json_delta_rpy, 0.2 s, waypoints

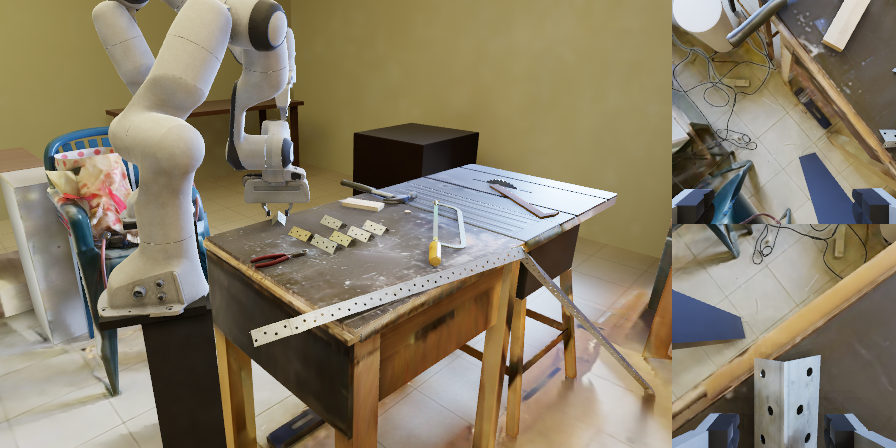R 314 118 28, -2 0 -100, 97 -24 -2, 46. L 404 369 290, 0 0 -100, -28 -96 0, 77. Camera 42 -1251 521, 30 88 -36, 95 -32 0

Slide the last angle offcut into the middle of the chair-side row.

{"right": {"position": {"x": 4.4, "y": 7.8, "z": -8.3}, "rotation": {"roll": -0.1, "pitch": -0.8, "yaw": -0.5}, "grip": 0.62}, "left": {"position": {"x": 0.1, "y": -0.1, "z": 0.1}, "grip": 1.00}}
